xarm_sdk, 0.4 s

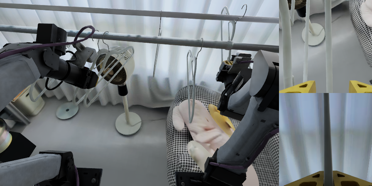R 428 -363 169, 99 -13 8, -13 -99 0, 5. L 287 184 192, 57 -26 -78, -40 -92 1, 29. Camera -113 -17 568, 67 4 -74, 4 -100 -1
right.set_servo_cartesian([428.5, -362.6, 169.1, 1.3, -85.3, 171.2])
right.set_gripper_position(46)
left.set_servo_cartesian([286.6, 183.6, 192.1, 179.1, -38.7, -23.2])
left.set_gripper_position(261)

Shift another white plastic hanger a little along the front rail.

right.set_servo_cartesian([460.9, -367.4, 152.9, -5.1, -85.5, 177.6])
right.set_gripper_position(0)
left.set_servo_cartesian([308.2, 178.6, 166.1, 179.7, -38.8, -21.7])
left.set_gripper_position(269)
